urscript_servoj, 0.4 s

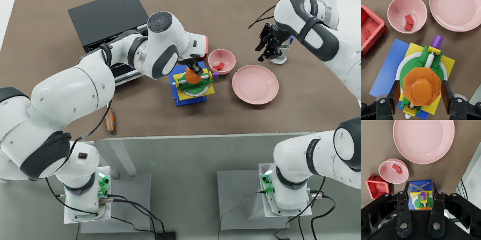R joints 9 -30 -4 -140 20 110 85, 382 -283 231, -3 35 -94, -100 -8 0, 41. L joints -12 -19 -43 -133 -23 140 19, 343 -38 213, 21 -31 -93, -83 -56 0, 58. Camera -317 18 1165, 42 0 -91, -2 -100 -1
servoj([0.1583, -0.5211, -0.0715, -2.4498, 0.3464, 1.9269, 1.4865]) # right
rq_move(134) # right
servoj([-0.2042, -0.3366, -0.7456, -2.3230, -0.3953, 2.4381, 0.3280]) # left
rq_move(86) # left

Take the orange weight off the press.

servoj([0.1564, -0.5181, -0.0691, -2.4503, 0.3484, 1.9361, 1.4844]) # right
rq_move(133) # right
rq_move(203) # left
